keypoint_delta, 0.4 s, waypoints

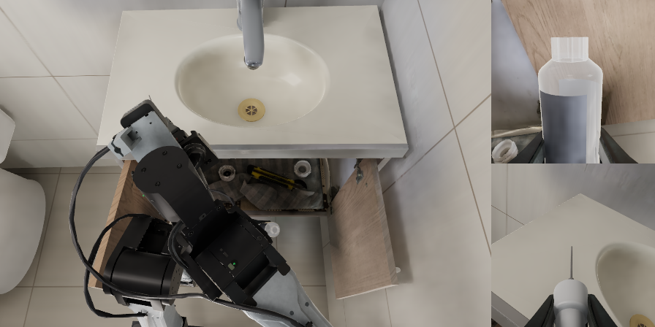R -125 449 256, -38 30 87, 83 -30 47, 21. L 42 785 185, 99 8 14, 12 28 -95, 31. Camera 981, 0 91 41, 100 0 0

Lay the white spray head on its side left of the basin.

R423538534549465533537488506 L500500500499497510501503490
